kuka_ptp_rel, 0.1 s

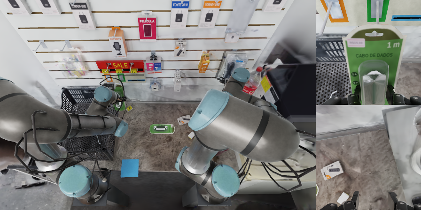R joints 58 -90 129 -134 -88 -202, 439 -410 291, 9 -1 -100, -18 -98 0, 52. L joints 58 -81 140 -174 -75 -208, 504 228 266, 49 0 -87, 0 -100 0, 45. Camera -128 -32 1162, 55 0 -83, 0 -100 0

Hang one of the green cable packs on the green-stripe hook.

R: GRIP(51.8)
L: PTP_REL {A1 -0.29, A2 1.83, A3 0.34, A4 -3.55, A5 0.97, A6 0.16}
L: GRIP(4.4)
